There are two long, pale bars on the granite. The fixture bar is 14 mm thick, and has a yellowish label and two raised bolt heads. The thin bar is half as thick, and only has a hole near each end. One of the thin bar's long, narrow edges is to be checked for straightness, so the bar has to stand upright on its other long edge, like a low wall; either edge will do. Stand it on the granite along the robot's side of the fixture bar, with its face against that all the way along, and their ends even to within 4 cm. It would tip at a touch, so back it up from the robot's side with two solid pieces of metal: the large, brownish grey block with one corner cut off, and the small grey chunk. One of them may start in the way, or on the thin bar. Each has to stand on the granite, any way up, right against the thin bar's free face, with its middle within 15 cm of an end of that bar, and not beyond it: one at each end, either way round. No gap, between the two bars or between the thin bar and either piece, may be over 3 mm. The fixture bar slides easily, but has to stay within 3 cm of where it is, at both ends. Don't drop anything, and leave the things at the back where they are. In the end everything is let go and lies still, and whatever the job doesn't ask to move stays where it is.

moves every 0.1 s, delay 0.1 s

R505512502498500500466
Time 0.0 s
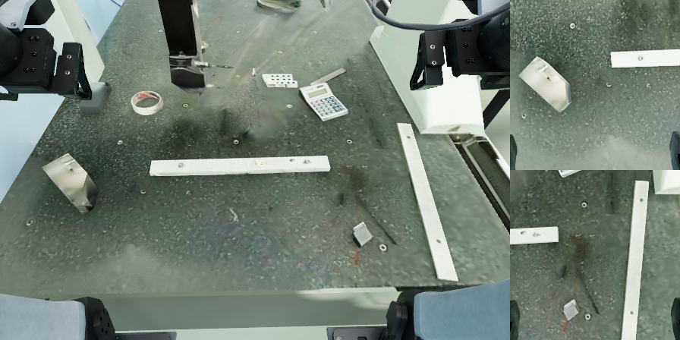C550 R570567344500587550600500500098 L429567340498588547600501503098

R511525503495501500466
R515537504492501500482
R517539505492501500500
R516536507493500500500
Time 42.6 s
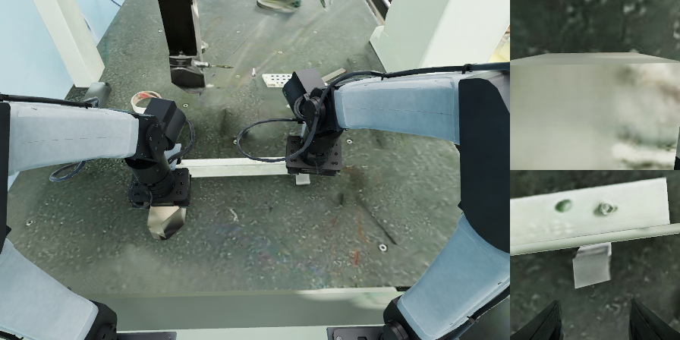C550 R529630355501595530600501492044 L456637340497598519600502505057

L505488523509500498490
L505488523509500498490
L505488523509500498490
L505489522508500498490
L505489520508500498490
L504489516507500498490
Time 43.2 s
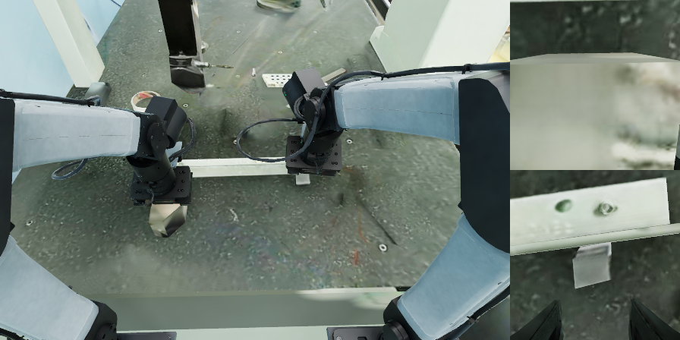C550 R529630355501595530600501492044 L457637342498598520600501505057

L503489512506500499490
L502491508504500499490
L501492504
L500494502
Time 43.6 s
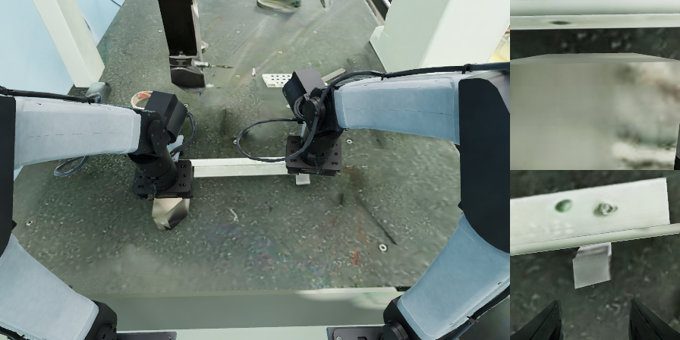C550 R529630355501595530600501492044 L458636345499597525600500505057

L500495500
L500496500
L500496500
L500496500
L500498499
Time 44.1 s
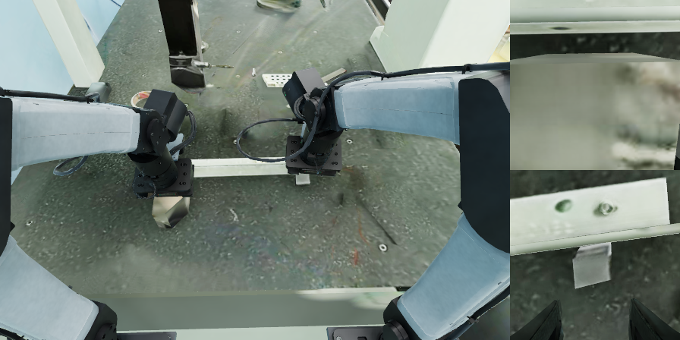C550 R529630355501595530600501492044 L458635346499597526600499505057

hold
hold
hold
hold
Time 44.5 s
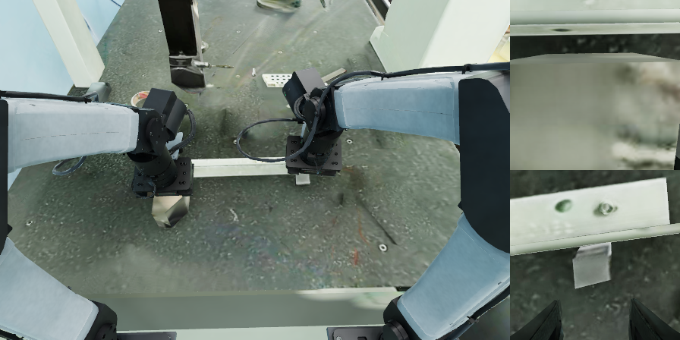C550 R529630355501595530600501492044 L458634346499597526600499505057

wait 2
L500502502498500500490
L499503504496500500490
L500505506495500500490
L500509508494500500490
L499513504493500500490
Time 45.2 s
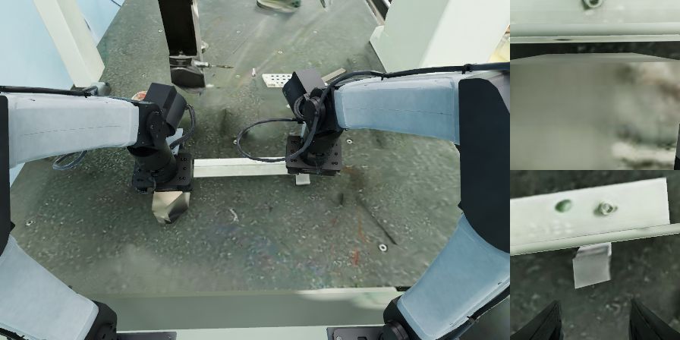C550 R529630355501595530600501492044 L458633348499597526600499505057

L499515501493501500490
L499514498494501500490
L499513499495501500490
L500511500496500500490
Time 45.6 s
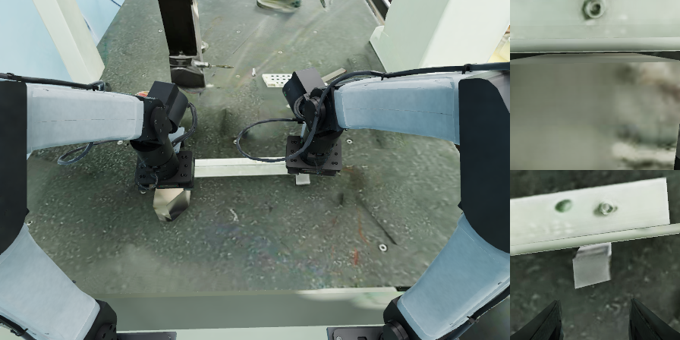C550 R529630355501595530600501492044 L458634349499597523600500505057

L500511501496500500490
L500510501496500500490
L500509501497500500490
L500509501
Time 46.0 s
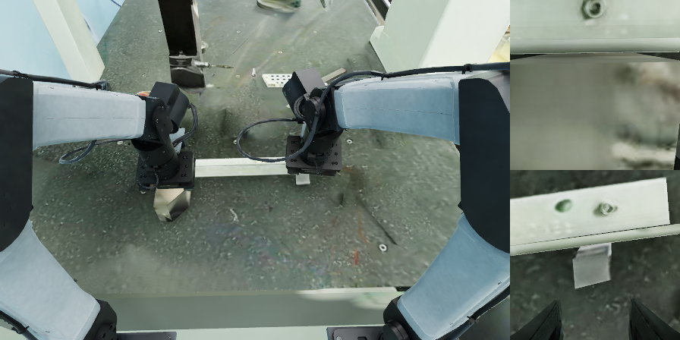C550 R529630355501595530600501492044 L458635349498598522600501505057

L500508501
L499509501
L500509501
L500509501
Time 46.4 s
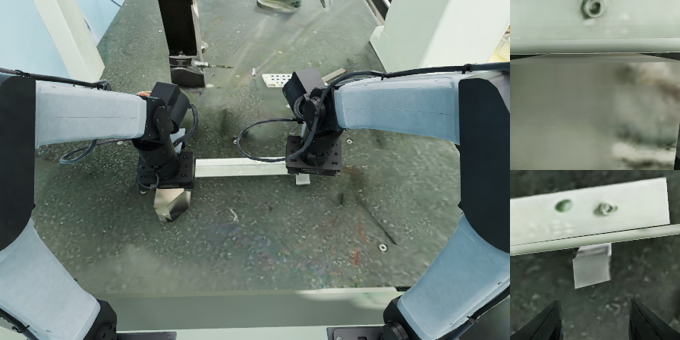C550 R529630355501595530600501492044 L458636349498598521600501505057

L500506501
L500503500
L500503500
L500503500
L500503500
L500503500500500499522
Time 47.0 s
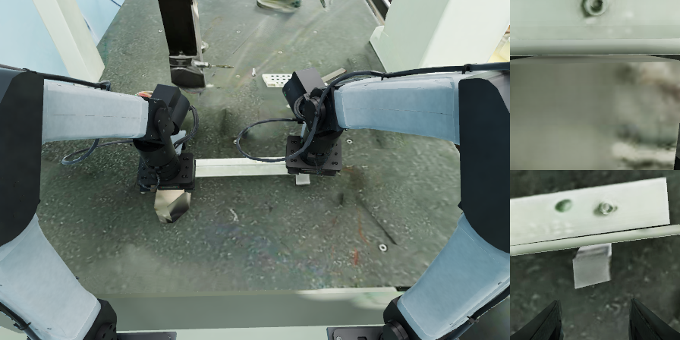C550 R529630355501595530600501492044 L458637350498598520600501505057

L500503500500500500522
L500503500500500500520
L498507488495500501500
L497511481492500502500
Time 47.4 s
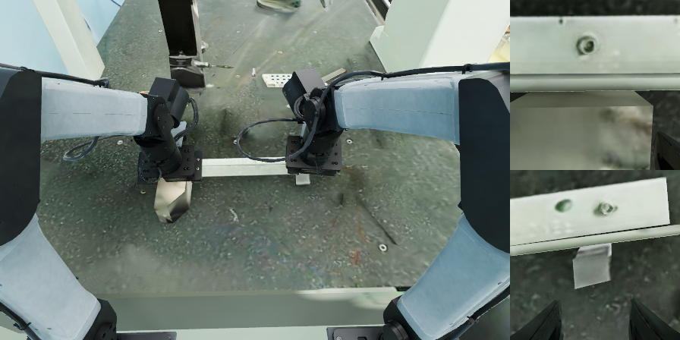C550 R529630355501595530600501492044 L459635355500596527600498505078

L497511480491500502500
L496500480491500502500
L496488481492500501500
L498471487494500501500
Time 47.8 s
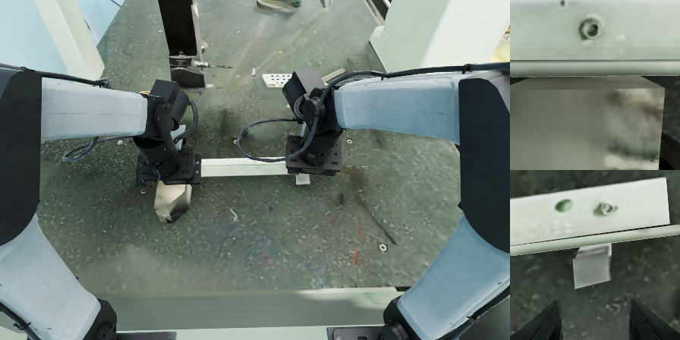C550 R529630355501595530600501492044 L458636351499598522600500505078

L500453495
L501450502502500499500
L501458500
L500477494
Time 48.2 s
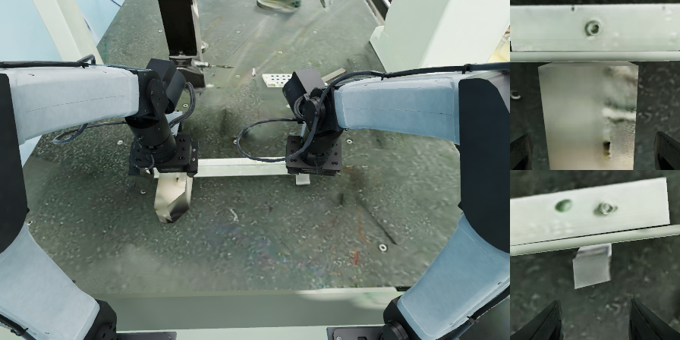C550 R529630355501595530600501492044 L458624351499598522600500505078

L500489494
L500494495
L500493498
L501493500
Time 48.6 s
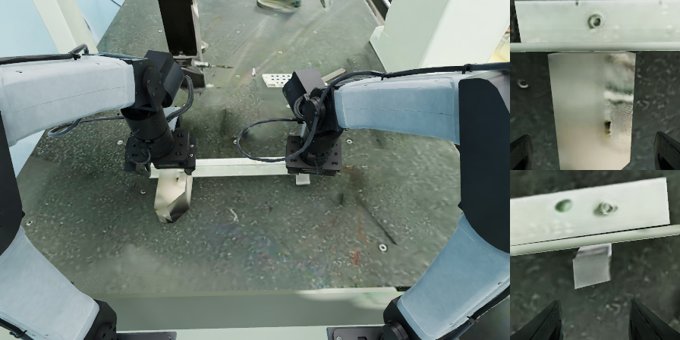C550 R529630355501595530600501492044 L457622350498598519600501505078

L501493501
L501493502
L502493503
L501496502
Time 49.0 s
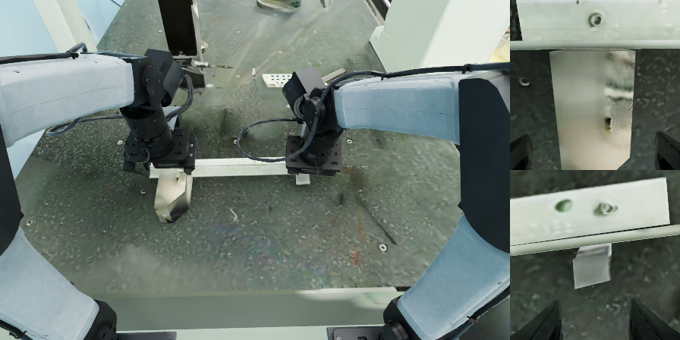C550 R529630355501595530600501492044 L457621349498598519600501505078

hold
hold
hold
R499512505500498500518
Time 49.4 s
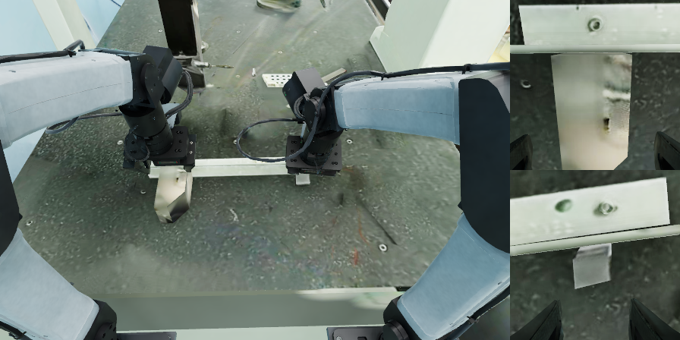C550 R529630355501595530600501492044 L457620350498598520600500505078

R498524509501497500518
R499534510500497500510
R502543507497498499500
R502536505497498499500
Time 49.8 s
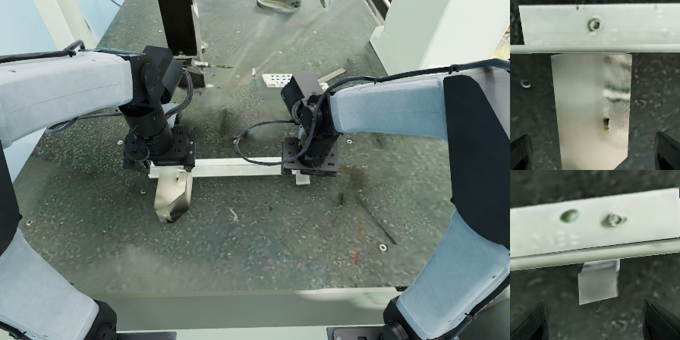C550 R528635358500595532600502494061 L457620350498598520600500505078

R501525505
R502516503
R502514501
R504514498497500499480
